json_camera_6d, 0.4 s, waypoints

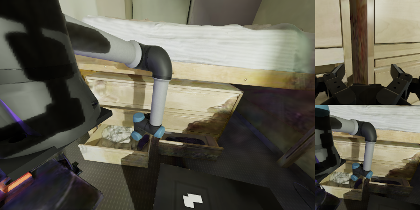R -6 86 913, 50 -45 74, 87 31 -39, 85. Camera -172, 7 -87 -48
{"arm": {"position": [-0.006, 0.086, 0.913], "rotation": [0.055, -0.839, -0.541, 0.865, 0.310, -0.394], "gripper": 0.085}}

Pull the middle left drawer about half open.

{"arm": {"position": [-0.011, 0.098, 0.908], "rotation": [0.068, -0.853, -0.517, 0.865, 0.309, -0.396], "gripper": 0.085}}
